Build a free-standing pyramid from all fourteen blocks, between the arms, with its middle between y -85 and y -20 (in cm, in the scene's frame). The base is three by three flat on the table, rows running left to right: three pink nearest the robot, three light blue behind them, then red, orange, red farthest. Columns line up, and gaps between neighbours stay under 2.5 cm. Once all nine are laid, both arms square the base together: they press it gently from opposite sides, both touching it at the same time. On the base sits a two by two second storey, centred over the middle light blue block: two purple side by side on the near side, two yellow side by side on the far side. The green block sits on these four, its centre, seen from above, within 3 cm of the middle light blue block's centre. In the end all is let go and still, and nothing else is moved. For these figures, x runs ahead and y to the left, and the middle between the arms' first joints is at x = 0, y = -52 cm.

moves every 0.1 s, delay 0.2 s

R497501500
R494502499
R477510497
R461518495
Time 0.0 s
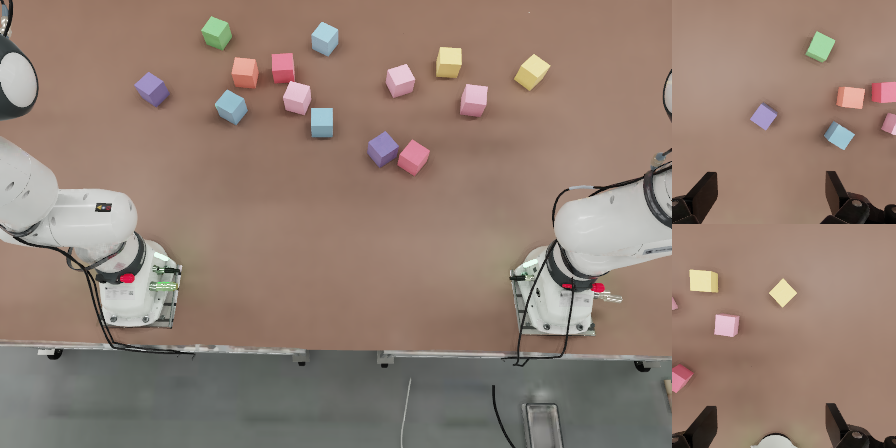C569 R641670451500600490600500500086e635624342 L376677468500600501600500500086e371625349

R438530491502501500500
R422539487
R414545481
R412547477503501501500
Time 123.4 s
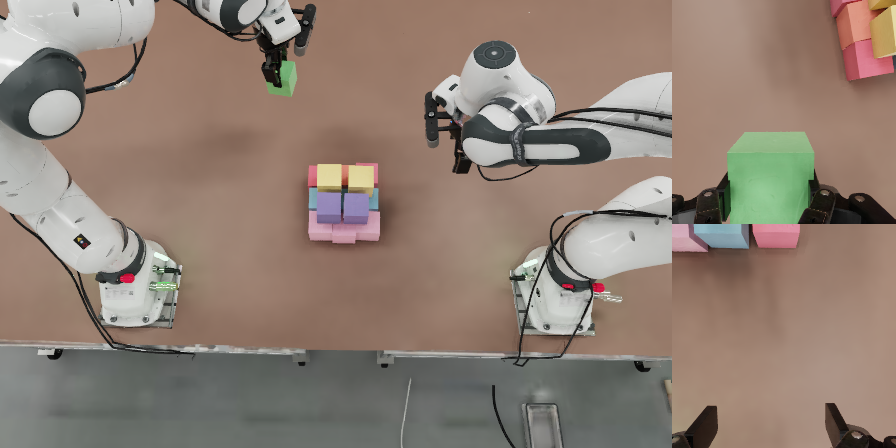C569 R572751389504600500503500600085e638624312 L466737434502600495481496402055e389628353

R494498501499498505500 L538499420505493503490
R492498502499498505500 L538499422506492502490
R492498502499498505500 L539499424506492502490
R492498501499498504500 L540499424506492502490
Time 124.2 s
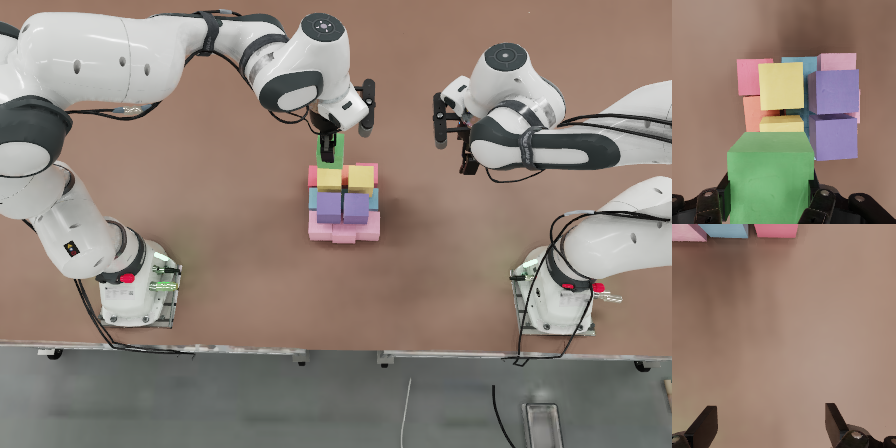C569 R575751389504600501503499600085e640625309 L496737382501600495495495400055e392627342

R493498501499498504500 L511515492505497501490
R495498501499498503500 L505522503505498501490
R496499500 L502528508505498501490
R497499499 L500530507505499501490
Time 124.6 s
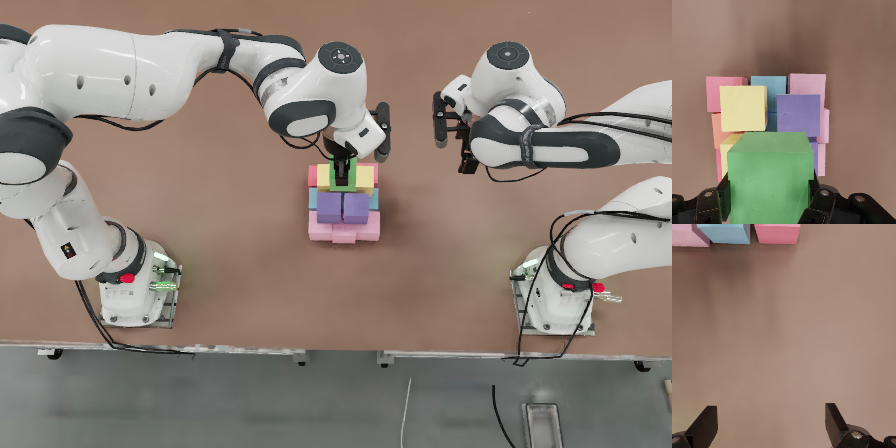C569 R574751389502600500502500600085e640625309 L502737371501600495498495400055e394627340

R496499499 L498526506505499501490
R496499499 L496520505505499501490
R496499499 L494512505505499501490
R496499499 L494506505506499501490
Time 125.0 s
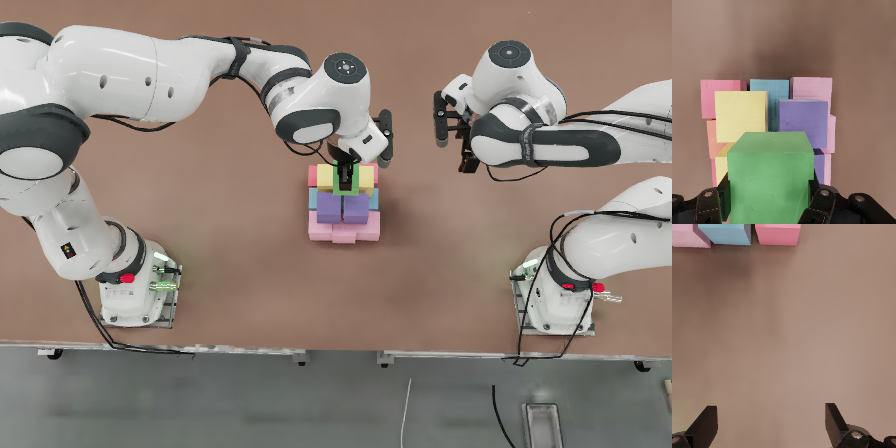C569 R574750389501600500501500600085e640625309 L503745371501600495498495400055e398629343

R496499499 L493503505506499501490
R497499499 L494502505506499500490
R497499499 L494502504505499500490
R498499499 L494502504505499500490
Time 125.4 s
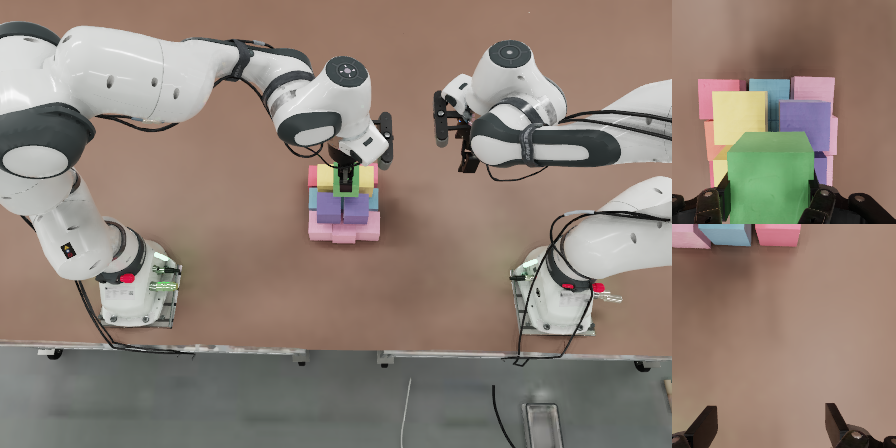C569 R574750389501600500501500600085e640625309 L503746371500600495499495400055e399629343

R498499499 L493503504505499501490
R498499499 L493503504505499501490
R498499499 L493503504505499501490
L493503504505499501490
L493503504505499501490
L494502503505500500490
